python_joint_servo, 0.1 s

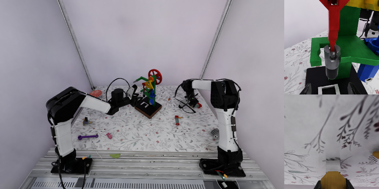R joints 12 130 100 -60 24 -92, 438 -401 37, 8 -40 -91, 98 19 0, 28. L joints -37 112 56 43 14 2, 405 40 168, 61 -77 -19, -78 -62 1, 47. Camera -176 4 666, 77 2 -64, 1 -100 -2
right.servo_j([0.204, 2.268, 1.741, -1.045, 0.426, -1.609])
right.gripper.move(0.028)
left.servo_j([-0.642, 1.954, 0.986, 0.750, 0.244, 0.039])
left.gripper.move(0.047)

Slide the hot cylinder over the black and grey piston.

right.servo_j([0.206, 2.238, 1.763, -1.082, 0.419, -1.613])
right.gripper.move(0.000)
left.servo_j([-0.650, 1.849, 1.001, 0.559, 0.301, -0.048])
left.gripper.move(0.048)
